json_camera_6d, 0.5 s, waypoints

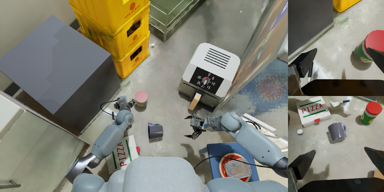R 241 186 1182, -61 20 76, 10 -94 32, 101. L -130 32 1375, -8 -31 95, 98 -20 2, 100. Camera 1449, -1 -37 -93
{"right": {"position": [0.241, 0.186, 1.182], "rotation": [-0.783, -0.270, -0.560, 0.097, -0.943, 0.319], "gripper": 0.101}, "left": {"position": [-0.130, 0.032, 1.375], "rotation": [-0.179, -0.928, -0.325, 0.980, -0.197, 0.022], "gripper": 0.100}}

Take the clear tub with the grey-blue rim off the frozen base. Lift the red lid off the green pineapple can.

{"right": {"position": [0.388, 0.279, 1.084], "rotation": [-0.854, -0.046, -0.518, -0.154, -0.929, 0.337], "gripper": 0.101}, "left": {"position": [-0.051, 0.021, 1.378], "rotation": [-0.112, -0.959, -0.260, 0.992, -0.123, 0.026], "gripper": 0.101}}
